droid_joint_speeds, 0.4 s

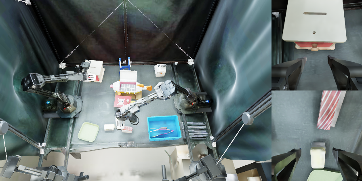R joints 20 39 -28 -4 66 -158, -181 82 66, 0 20 -98, -100 1 0, 57. L joints 29 -29 58 40 45 -79, 200 304 111, 56 -9 -82, -13 -99 2, 45. Camera -690 -14 1340, 53 -3 -85, -4 -100 1

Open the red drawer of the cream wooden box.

[0.00, 0.00, 0.00, 0.00, 0.00, 0.00, 0.05, 0.11, 0.07, 0.02, 0.04, -0.13, 0.02, 0.26]
